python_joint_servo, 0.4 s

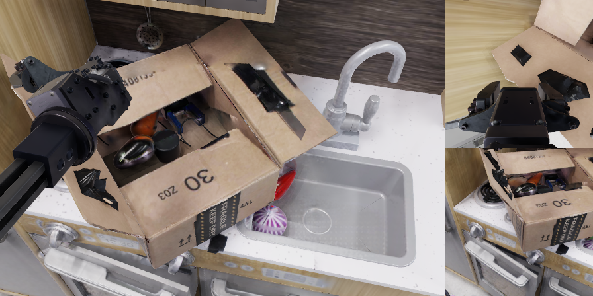R joints 2 -3 22 59 60 -3, 319 130 237, 30 76 -58, -21 -54 -81, 53. Camera 27 -161 624, 58 15 -80, 26 -97 0
arm.servo_j([0.035, -0.057, 0.378, 1.037, 1.055, -0.058])
arm.gripper.move(0.053)

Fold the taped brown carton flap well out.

arm.servo_j([0.067, -0.086, 0.425, 1.057, 0.996, -0.051])
